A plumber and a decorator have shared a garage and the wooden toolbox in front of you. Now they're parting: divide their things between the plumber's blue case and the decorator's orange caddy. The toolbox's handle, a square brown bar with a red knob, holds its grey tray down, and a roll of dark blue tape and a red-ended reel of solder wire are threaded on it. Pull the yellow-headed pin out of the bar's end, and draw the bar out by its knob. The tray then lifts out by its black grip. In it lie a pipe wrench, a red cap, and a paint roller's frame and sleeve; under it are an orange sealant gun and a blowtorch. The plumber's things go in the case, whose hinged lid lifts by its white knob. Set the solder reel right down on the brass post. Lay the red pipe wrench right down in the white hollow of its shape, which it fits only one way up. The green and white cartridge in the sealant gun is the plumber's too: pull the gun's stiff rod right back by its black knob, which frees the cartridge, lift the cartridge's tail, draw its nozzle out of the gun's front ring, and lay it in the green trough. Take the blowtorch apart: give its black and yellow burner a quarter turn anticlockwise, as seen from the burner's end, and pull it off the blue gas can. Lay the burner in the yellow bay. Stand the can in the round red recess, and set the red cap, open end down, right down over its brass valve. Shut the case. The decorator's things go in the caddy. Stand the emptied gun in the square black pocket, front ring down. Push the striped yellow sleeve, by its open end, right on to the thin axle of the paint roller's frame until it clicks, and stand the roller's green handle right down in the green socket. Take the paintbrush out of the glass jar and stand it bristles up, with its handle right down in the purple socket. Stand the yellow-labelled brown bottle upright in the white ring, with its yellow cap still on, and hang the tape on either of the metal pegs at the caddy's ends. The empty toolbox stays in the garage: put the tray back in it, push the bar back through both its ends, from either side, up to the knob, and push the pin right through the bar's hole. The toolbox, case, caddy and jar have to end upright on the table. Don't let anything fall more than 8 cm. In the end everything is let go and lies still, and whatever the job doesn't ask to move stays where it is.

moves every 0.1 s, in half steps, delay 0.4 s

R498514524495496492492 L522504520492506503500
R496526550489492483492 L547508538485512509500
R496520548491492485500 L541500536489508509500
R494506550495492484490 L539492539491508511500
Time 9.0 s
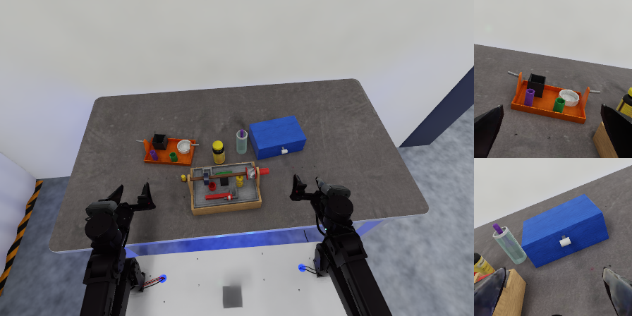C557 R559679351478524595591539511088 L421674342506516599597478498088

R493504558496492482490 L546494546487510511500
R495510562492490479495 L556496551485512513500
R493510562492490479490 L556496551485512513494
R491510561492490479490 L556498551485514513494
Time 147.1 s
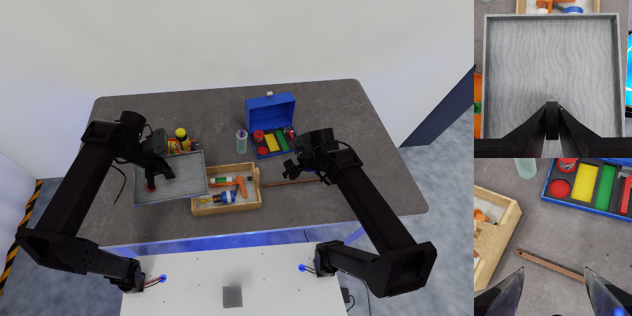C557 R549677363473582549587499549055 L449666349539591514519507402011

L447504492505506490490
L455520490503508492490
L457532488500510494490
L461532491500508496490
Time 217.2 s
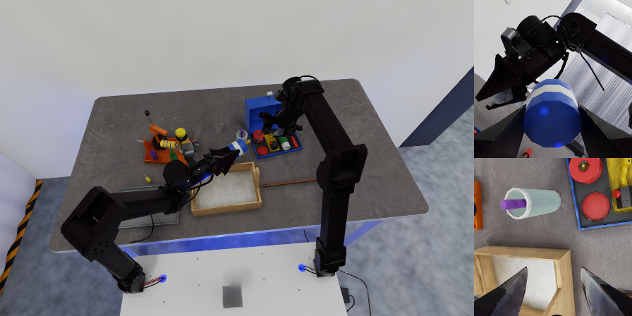C557 R529676392453588507588547500050 L502652361585476546525441423046

R467432443475512536500
R467440433473510536505
R468444427473510536500
R473460438478506528505
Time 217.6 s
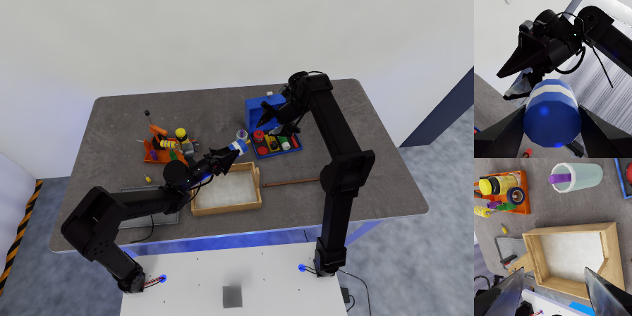C557 R523662385434575502574565485055 L502652361585476546525441423046

R482474456484502519500
R488486471489502511500
R490490475491500509500
R490488477493500509500
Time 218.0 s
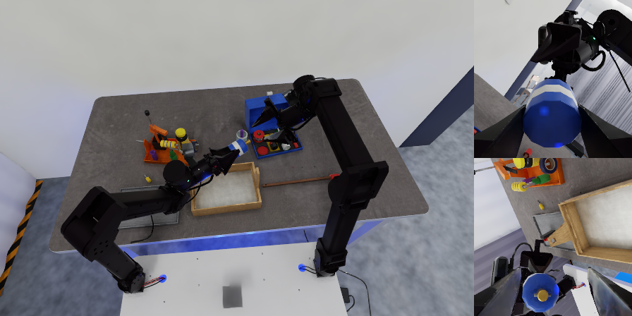C557 R518652374421561497559575471061 L502652361585476546525441423046

R492490481493500507500
R493490483495500508500
R494492481495500508500
R494492481495500508500
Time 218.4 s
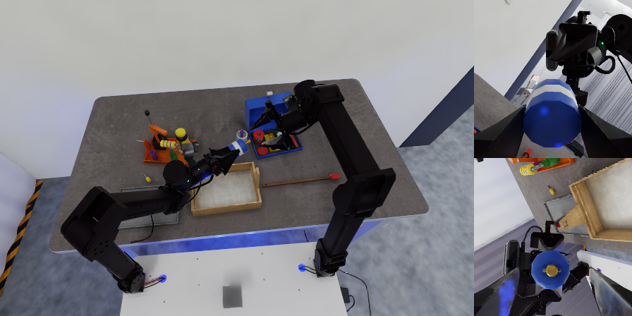C557 R516649367416554494552577464063 L502652361585476546525441423046

R493492485496500506500
R495494492
R496496496
R498496498
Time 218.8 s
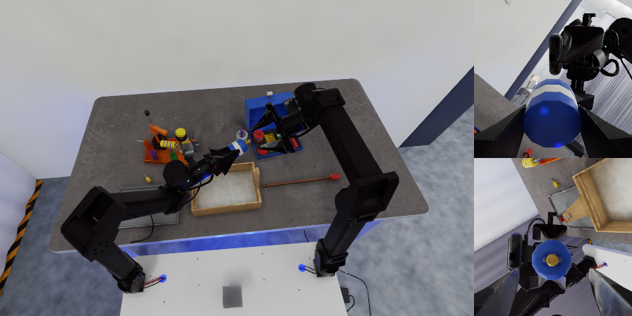C557 R515648364414550493549578460063 L502652361585476546525441423046

R498496498
R498496498
R498496498
hold
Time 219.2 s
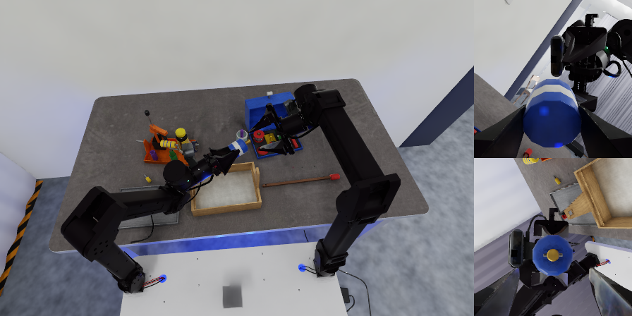C557 R514647363413549492548578459063 L502652361585476546525441423046

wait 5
R482510499
R468518497
R470520500
R478518504
R482516504
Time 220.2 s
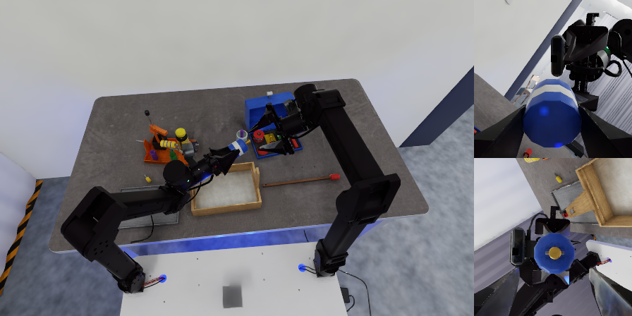C557 R514647362413548492547578459063 L502652361585476546525441423046

R484514503
R486514503
R488514503
R490514505
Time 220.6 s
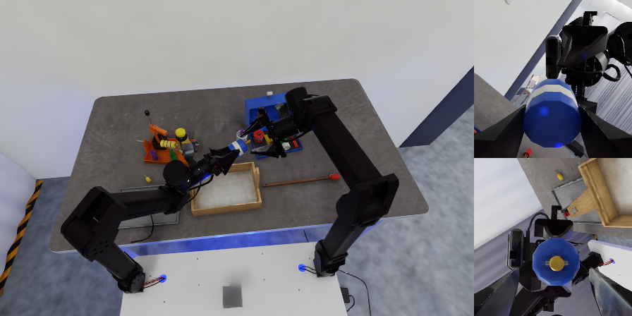C557 R508650361412547491547578459063 L502652361585476546525441423046

R490512505
R490512503
R494510503502502496460
R500508504502502496460
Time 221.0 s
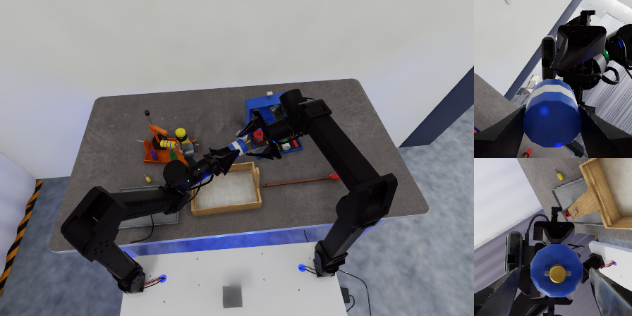C557 R505651361412548491547578459063 L502652361585476546525441423046

R502506504502502498460
R502504504502502498460
R502504504502502498460
R502504504502502498460
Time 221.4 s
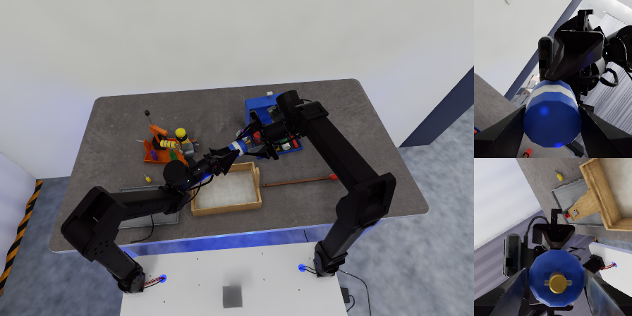C557 R503652361413548491547578459048 L502651361585476546525441424046

R502504504
R502504504
R500502504
R500502504
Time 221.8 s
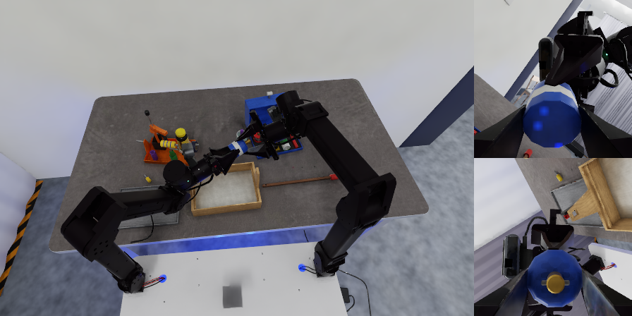C557 R503652361413548491547578459045 L502651361585476546525441423046

R500502504
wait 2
L500502498500500502518
L500500498502500500518
L502500498502502500516
R499496494496498504490
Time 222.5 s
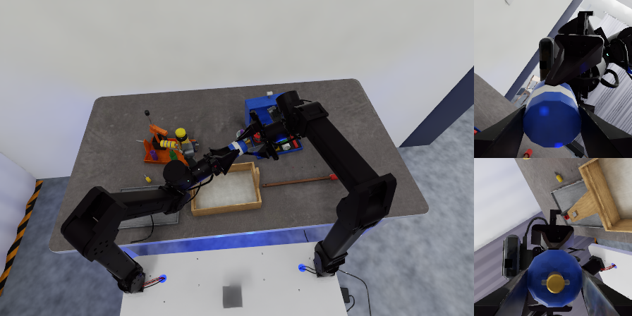C557 R503653361413548492547578459045 L502651361585476547525441424046

R499496494496498504490
R499496494496498504490
R500496494
R522484498 L484506495
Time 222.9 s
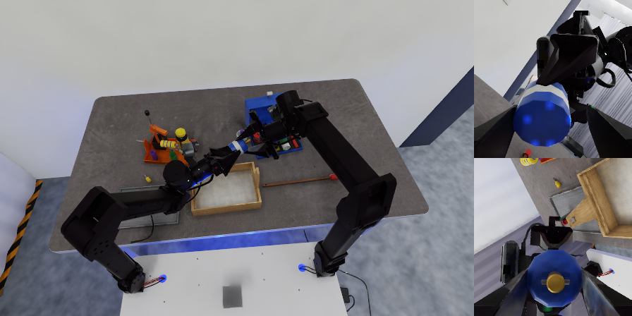C557 R504653362414550494548578460045 L502651361585476546525441423062

R544474500 L469510487
R534478501 L456512478
R510490495 L452512472
R505514512511492489490 L446520471495502514500
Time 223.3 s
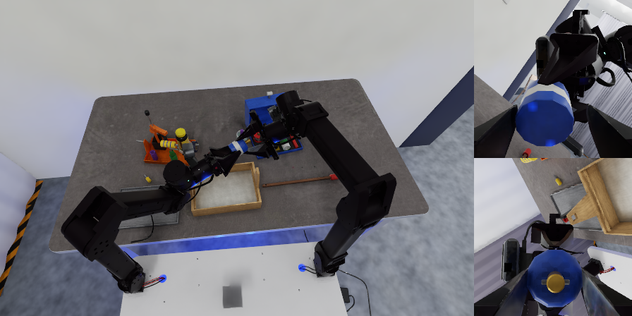C557 R504653362413549493548578459045 L502651361586476545524441423062

R513532531522490478490 L442526475490502529500
R523546542527490468490 L440536477487502539500
R524548544529490466490 L438552475482504543500
R518530530520492478490 L461544483486504529500
